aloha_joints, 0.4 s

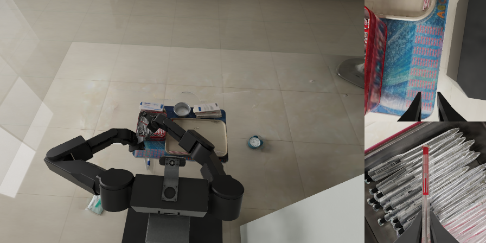R joints -51 -11 62 -48 -38 10 57, 506 192 37, 23 43 -87, 88 -48 0, 8. L joints 49 -61 -72 108 59 -33 -51, 329 208 98, 7 -42 -90, -99 -16 0, 18. Camera -180 -43 1248, 52 2 -85, 7 -100 1
[0.862, -1.072, -1.260, 1.889, 1.024, -0.584, -0.893, 0.18, -0.883, -0.189, 1.081, -0.846, -0.671, 0.182, 0.994, 0.08]

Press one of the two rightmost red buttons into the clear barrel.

[0.862, -1.072, -1.260, 1.889, 1.024, -0.584, -0.893, 0.18, -0.886, -0.188, 1.080, -0.844, -0.672, 0.184, 0.993, 0.22]
